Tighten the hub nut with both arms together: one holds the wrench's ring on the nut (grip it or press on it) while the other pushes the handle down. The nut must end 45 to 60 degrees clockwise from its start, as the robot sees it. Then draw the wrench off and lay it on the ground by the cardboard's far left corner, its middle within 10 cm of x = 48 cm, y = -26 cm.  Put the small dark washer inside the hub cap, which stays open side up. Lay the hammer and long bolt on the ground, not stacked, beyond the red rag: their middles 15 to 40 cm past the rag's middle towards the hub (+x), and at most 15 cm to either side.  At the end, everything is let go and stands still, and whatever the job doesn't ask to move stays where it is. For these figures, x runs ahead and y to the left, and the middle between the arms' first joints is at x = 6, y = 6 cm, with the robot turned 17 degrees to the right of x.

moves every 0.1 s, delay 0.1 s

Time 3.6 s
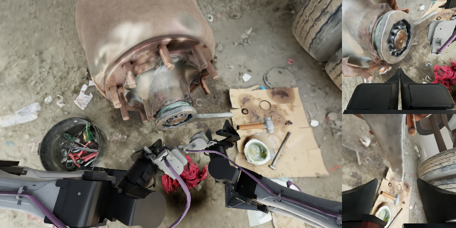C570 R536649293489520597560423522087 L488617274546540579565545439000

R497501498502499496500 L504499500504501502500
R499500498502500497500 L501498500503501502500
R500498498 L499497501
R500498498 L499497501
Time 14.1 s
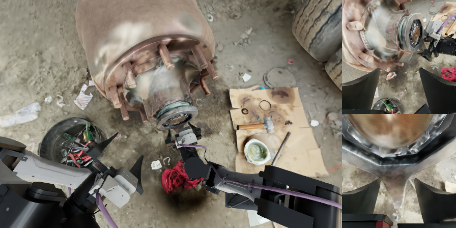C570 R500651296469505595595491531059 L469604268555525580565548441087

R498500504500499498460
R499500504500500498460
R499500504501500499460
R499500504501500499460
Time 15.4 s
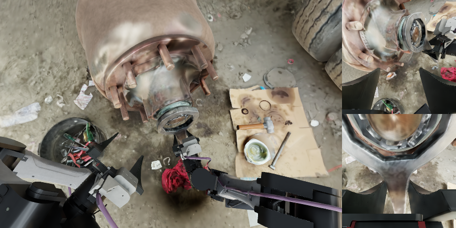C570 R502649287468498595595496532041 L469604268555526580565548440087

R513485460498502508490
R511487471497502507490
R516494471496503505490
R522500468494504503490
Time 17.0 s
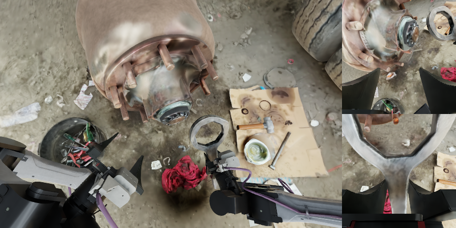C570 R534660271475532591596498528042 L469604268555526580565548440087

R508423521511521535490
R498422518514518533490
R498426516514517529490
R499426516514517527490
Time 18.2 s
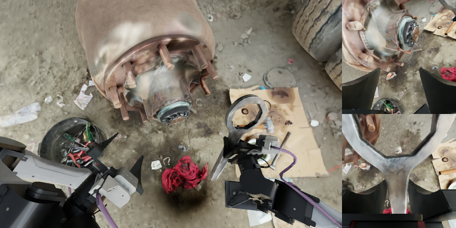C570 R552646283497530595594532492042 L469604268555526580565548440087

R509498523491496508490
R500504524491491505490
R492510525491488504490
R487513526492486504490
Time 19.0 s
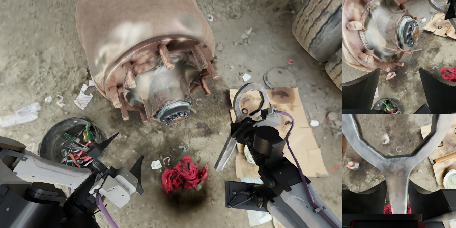C570 R560663299499556583593532480042 L469604268555526580565548440087

R485526526493487499490
R484522529494487499490
R484518532495488500490
R483514538497488500490
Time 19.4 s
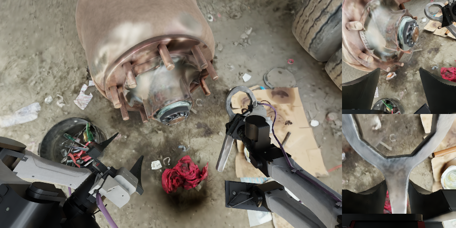C570 R560681304498570571595523481042 L469604268555526580565548440087

R483511542499488501490
R483512543498488501490
R484517539496489501490
R485522535495489501490
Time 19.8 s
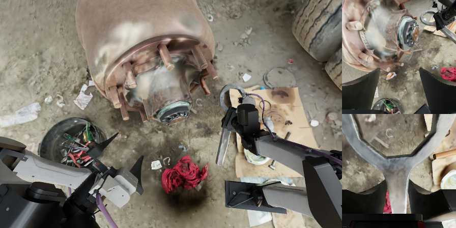C570 R559688314497575566597519483042 L469604268555526580565548440087

R486525531494488501490
R486526530493488500490
R486526529493488500490
R486526529493488501490
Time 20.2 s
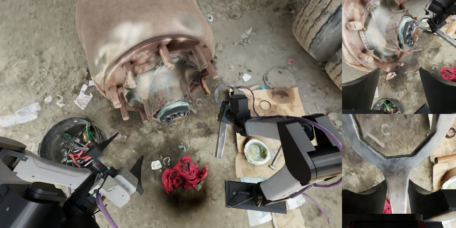C570 R558700323498582558598513485042 L469604268555526580565548440087

R487527528493489501490
R488529526492489501490
R489530524491489501490
R489530522490489501490
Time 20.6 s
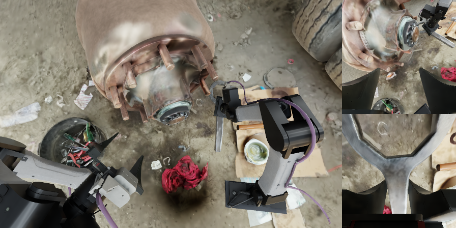C570 R557712332499587549599507489042 L469604268555526580565548440087

R489530522490489501490
R489529522490489501490
R489529523490489501490
R489528522491490501490
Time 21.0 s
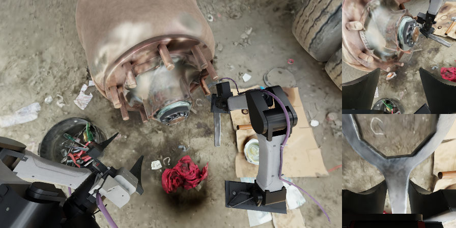C570 R556725340501592538600502493042 L469604268555526580565548440087

R490528521491490501490
R490528520491490501490
R491523516492491502490
R491523515493492502490
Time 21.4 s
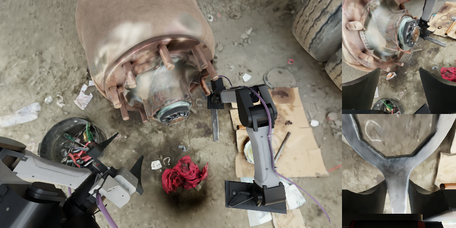C570 R555738348502595531600498497042 L469604268555526580565548440087

R491523515493492502490
R491522514495493503490
R492520510496494504490
R493515502495494504490
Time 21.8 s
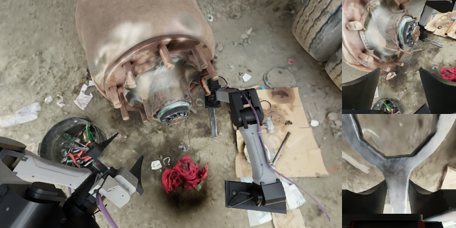C570 R554749353503596527600497499042 L469604268555526580565548440087

R494513498495495504490
R494510494495495504490
R495509491495495504490
R495508489494495504490
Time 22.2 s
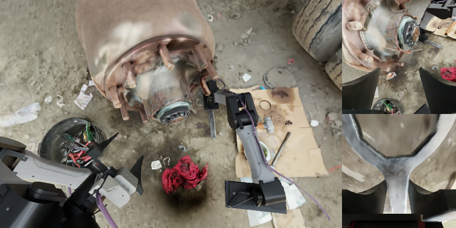C570 R555758352504597525600496500042 L469604268555526580565548440087

R495508489494495504490
R500500500500500500490
R500500500
R500496500
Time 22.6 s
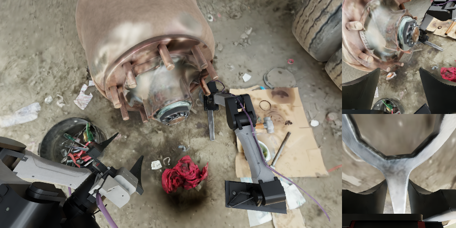C570 R555759353505596527600496499042 L469604268555526580565548440087

R499496497
R499496494497499500490
R499496494497499501490
R499500492494499502490
R499504490492498503490
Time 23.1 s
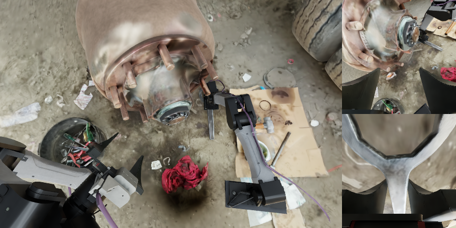C570 R555759354505596528600495498042 L469604268555526580565548440087

R498507489490498504490
R498510487489498506490
R498510486491498506540
R498509484492498505540
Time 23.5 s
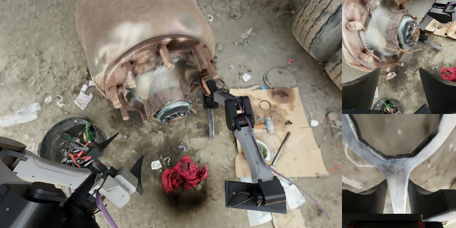C570 R555759356504597524600496498046 L469604268555526580565548440087

R498511480492497504536
R500522461486497503500
R501528453484497503500
R501528454484497503500
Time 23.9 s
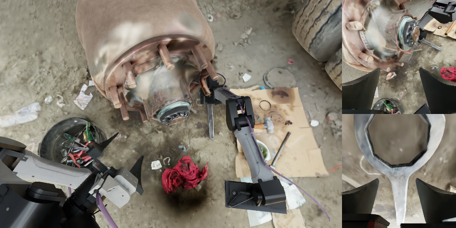C570 R554755362504596529600497497082 L469604268555526580565548440087

R500527456485497503500
R501511459487497503500
R501494465490498502500
R500471481496498502500
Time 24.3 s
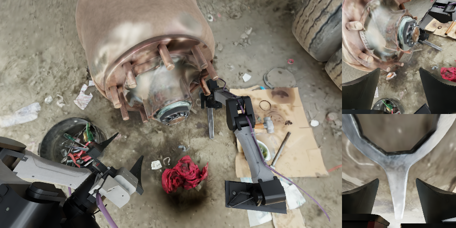C570 R555760349502599516600499498082 L469604268555526580565548440087

R499453499
R498460508504499501500
R498474510503499501500
R498490504
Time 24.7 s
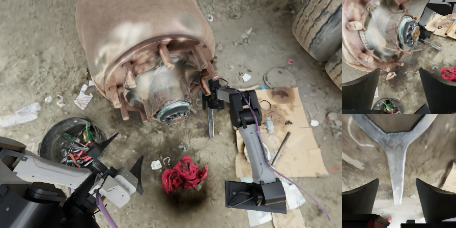C570 R555748350501598518600499499082 L469604268555526580565548440087

R500499497
R500499497
R500499497
R500499497
R500499498
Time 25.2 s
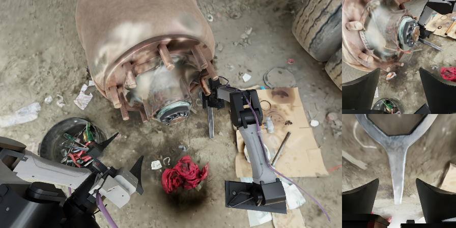C570 R555748350501598518600499499082 L469604268555526580565548440087

hold
hold
hold
R499498501
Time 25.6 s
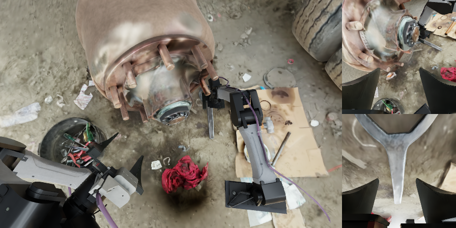C570 R555748349501599517600499500082 L469604268555526580565548440087

R499498502
R499498502
R499498502
R499498503
R507497504502501500500
R528496508505505500500
R558493510508509500500
R588490508510513500500
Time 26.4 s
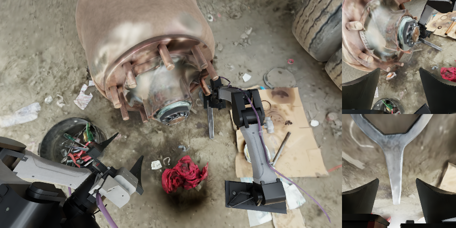C570 R566747351501597523600501493082 L469604268555526580565548440087

R608488500511515498500
R610487489511515497500
R598487479510513496500
R575489476508509496500
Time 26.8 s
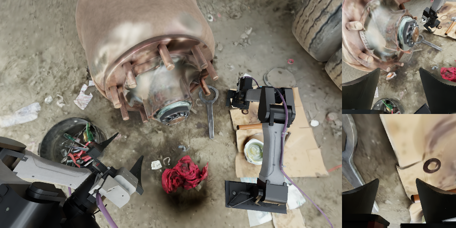C570 R600743349509593535596500473082 L469604268555526580565548440087

R547493480505505497500
R518497490
hold
R495501502
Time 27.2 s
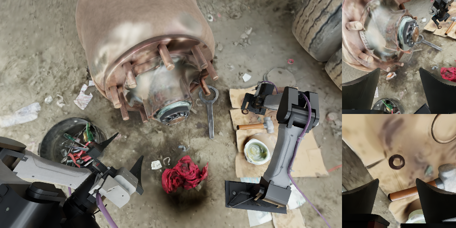C570 R613741344514592537595499468082 L469604268555526580565548440087

R496500503
R496500503
R496501502
R496501501
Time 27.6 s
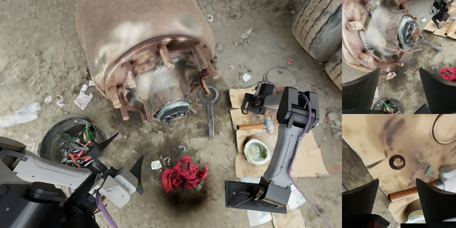C570 R613741344514591538595499468082 L469604268555526580565548440087

R496501501
R497501500
R498500500
hold
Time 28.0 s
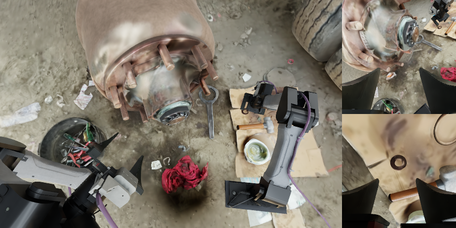C570 R612741344513591538595499469082 L469604268555526580565548440087

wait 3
R501512503
R502524506
R502524506
R502533503
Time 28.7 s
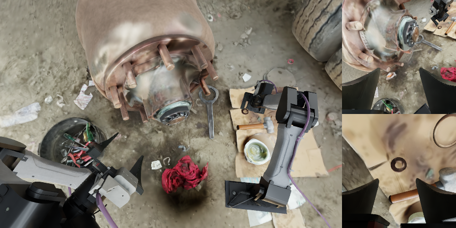C570 R613741348514590541595499469082 L469604268555526580565548440087

R500539497496500501500
R500538496496500501500
R499536494496500501500
R499532494497500501500
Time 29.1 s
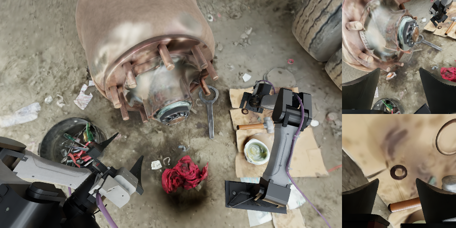C570 R614747349514590541595499469082 L469604268555526580565548440087

R499530495497500501500
R499527493497500501500
R499526494497500501500
R499526494497500501500
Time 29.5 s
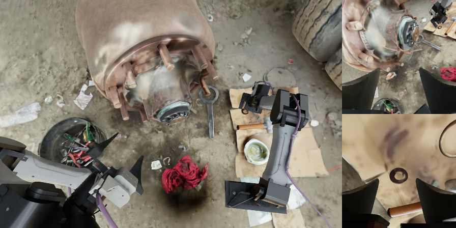C570 R614750350514590541595499469082 L469604268555526580565548440087

R499528494497500501500
R498529492496500501500
R498528490496500502500
R498525490496500502500
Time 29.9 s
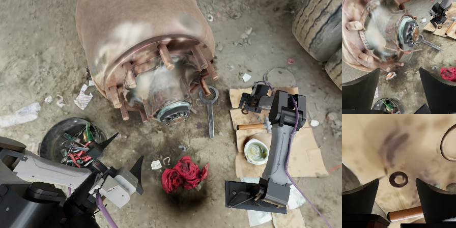C570 R614752351514590541595499469082 L469604268555526580565548440087

R498522490496500501500
R498521490496500501500
R498521490496501501500
R498521489496501501500
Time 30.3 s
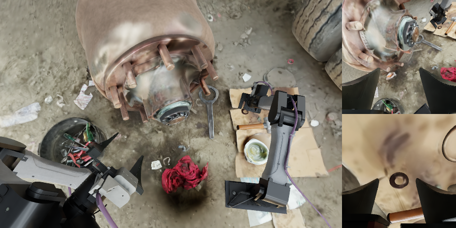C570 R614753351514590541595499470082 L469604268555526580565548440087

R498518488496501501500
R499512491
R500507495
R500507495
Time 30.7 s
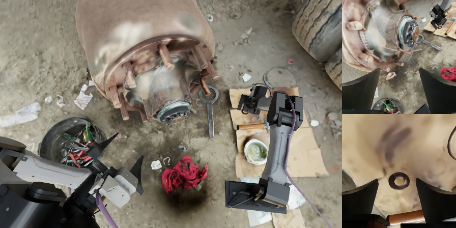C570 R614756350513591539595499470082 L469604268555526580565548440087

R500507495
R500507495
R500507495
R500507495
R500507495
R500507495
R500507496
R500507496
R500507495499500500460
R500507495500500500460
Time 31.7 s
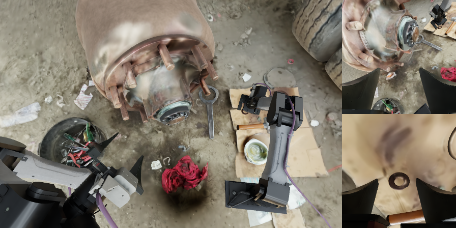C570 R614756350513591539595499470067 L469604268555526580565548440087

R499506494499500500460
R499506493499500500460
R499506493499501500460
R499506493499501501460
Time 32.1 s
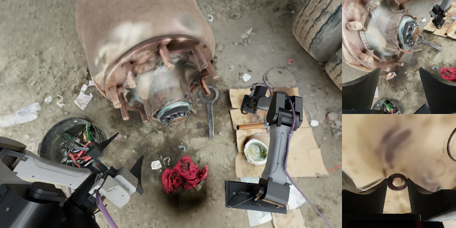C570 R614756350513591539595499470043 L469604268555526580565548440087

R499506493499501501460
R499495492
R499484493
R499469493
R499455494
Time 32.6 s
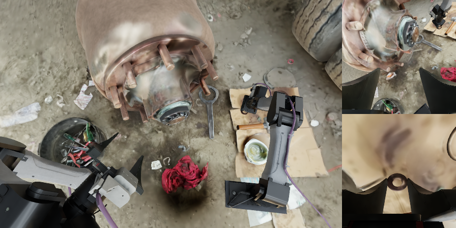C570 R612756346512593536595499470043 L469604268555526580565548440087

R502439504
R507423518505500498490
R509431526508500497490
R509447526508500497490
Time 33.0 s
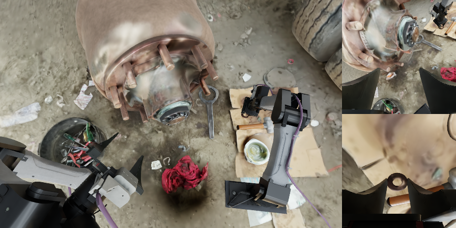C570 R612745345511593534595499470043 L469604268555526580565548440087

R506466516505500498490
R504476508503500499490
R504476509503500499490
R503476509503500499490
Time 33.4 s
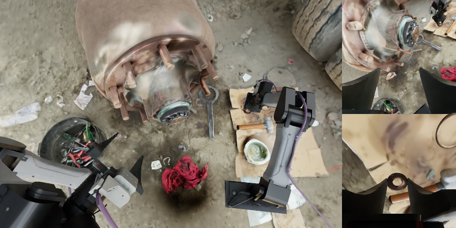C570 R612742346512593535595499470043 L469604268555526580565548440087

R504476511504501499490
R505478513505501499490
R504484510504500499490
R502494503
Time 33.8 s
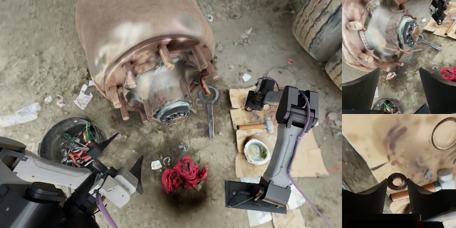C570 R613736349513591538595499470043 L469604268555526580565548440087

R500502498
R500504497
R501502499
R501502500
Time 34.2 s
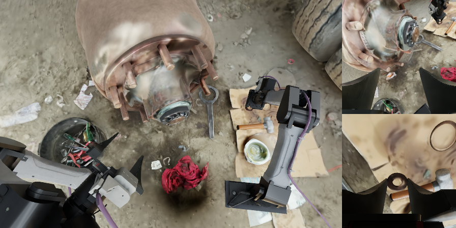C570 R613736349513591538595499470043 L469604268555526580565548440087

R500502499
R500502499
R500502499
R500502499
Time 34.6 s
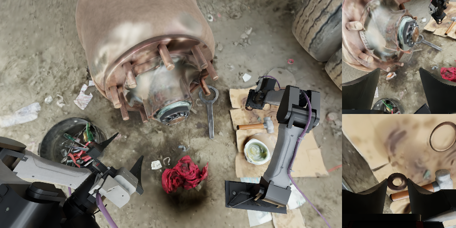C570 R613736349513591539595499470043 L469604268555526580565548440087

R500502499
R499502499
R500503484499503500490
R502503469499505500490
R502501459498507501490
R506493461500508500490
R510486466503509499490
